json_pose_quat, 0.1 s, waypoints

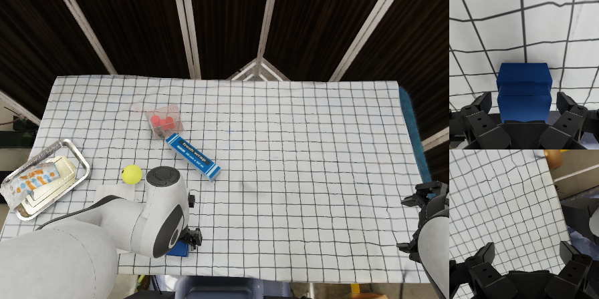R 301 -382 307, 0 0 -100, -95 31 0, 85. L 245 126 39, -40 2 -92, -6 -100 0, 85. Camera 237 -11 849, 37 1 -93, 4 -100 0
{"right": {"position": [0.301, -0.382, 0.307], "rotation": [0.000, -0.589, 0.808, 0.002], "gripper": 0.085}, "left": {"position": [0.245, 0.126, 0.039], "rotation": [0.004, -0.978, 0.028, 0.205], "gripper": 0.085}}

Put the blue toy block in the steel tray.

{"right": {"rotation": [0.001, -0.590, 0.808, 0.001]}, "left": {"position": [0.246, 0.127, 0.039], "rotation": [0.010, -0.978, 0.034, 0.207], "gripper": 0.045}}
